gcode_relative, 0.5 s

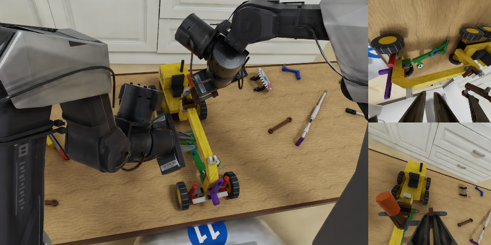R 392 -36 489, 42 -15 -90, 21 -94 26, 6. L 265 48 459, 27 -75 -60, 95 12 27, 15. Camera -39 181 992, 54 -20 -81, -19 -97 12

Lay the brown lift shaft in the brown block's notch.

T1 G91 G1 X5.5 Y18.0 Z-6.5 A5.1 B-3.3 C-4.8 S0.0
T2 G91 G1 X0.0 Y0.0 Z0.0 A0.0 B0.0 C0.0 S14.6
